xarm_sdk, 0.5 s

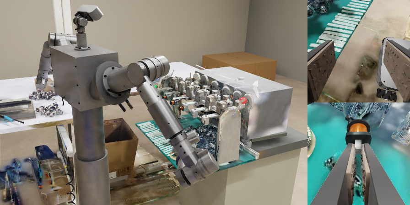R 417 -241 47, 71 33 -63, 44 -90 2, 5. L 341 291 169, 16 -75 -64, -98 -21 0, 50. Camera -563 -1214 843, 55 76 -34, 81 -59 0
right.set_servo_cartesian([416.9, -240.7, 47.0, 178.0, -51.3, 27.6])
right.set_gripper_position(55)
left.set_servo_cartesian([340.7, 290.7, 169.0, 179.8, -50.2, -77.7])
left.set_gripper_position(545)

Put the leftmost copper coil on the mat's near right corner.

right.set_servo_cartesian([407.9, -280.7, 38.7, 180.2, -50.1, 19.8])
right.set_gripper_position(0)
left.set_servo_cartesian([341.9, 292.5, 168.6, 179.7, -50.2, -77.4])
left.set_gripper_position(548)
